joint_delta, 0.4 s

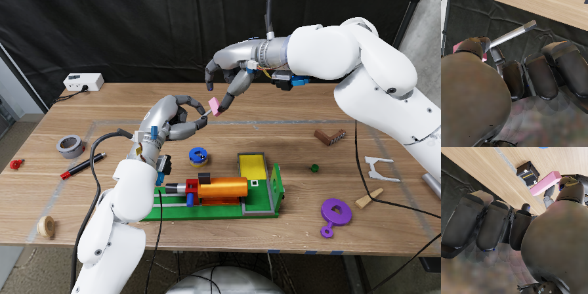R joints -23 -42 -34 -127 -30 -10 50, 530 23 291, 6 22 -97, -93 -35 -14, 59, tips -64 -132 229, -61 -202 229, -27 -140 130, -8 -146 122, 9 -152 116. L joints 75 4 14 -129 48 11 -5, 524 58 247, 47 -70 -53, 86 48 13, 4, tips -52 164 213, -55 177 214, -28 152 127, -8 158 118, 9 162 111. Camera 64 4 642, 67 3 -74, 2 -100 -2

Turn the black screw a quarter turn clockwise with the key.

R484501491503490498482502i500500500 L500500500500500500500496t500499500m500500500r500500500
